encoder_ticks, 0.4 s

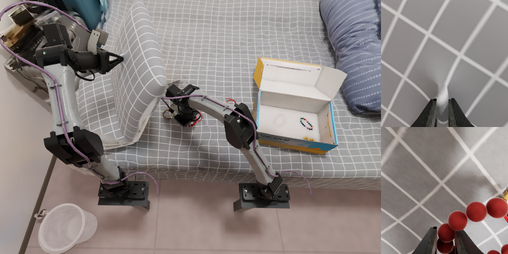R joints 48 137 119 -70 0 0, 315 44 56, 3 2 -100, 74 -67 1, 14. L joints 18 95 113 -70 56 29, 387 285 400, 58 -68 -45, -64 -72 27, 9. Camera -153 29 924, 46 -1 -89, 1 -100 2
2599,3607,3400,1257,2052,2051,14,2248,3127,3329,1252,2686,2379,9

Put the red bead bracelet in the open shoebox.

2515,3400,3289,1174,2050,2054,10,2248,3127,3329,1252,2686,2379,0
